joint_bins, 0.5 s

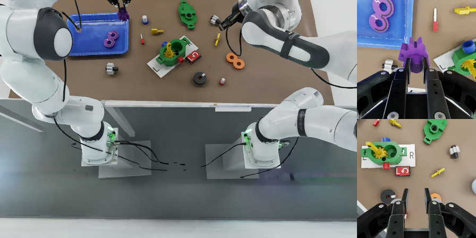R joints 35 -41 -5 -151 2 135 -11, 367 -177 263, 30 29 -91, 66 -75 -2, 30. L joints -9 0 -11 -107 -5 95 -23, 483 261 220, -25 -3 -97, 15 -99 -1, 20. Camera -281 14 1001, 31 -1 -95, 1 -100 1

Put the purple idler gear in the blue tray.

128 128 128 128 128 128 128 88 139 131 139 130 135 127 149 0
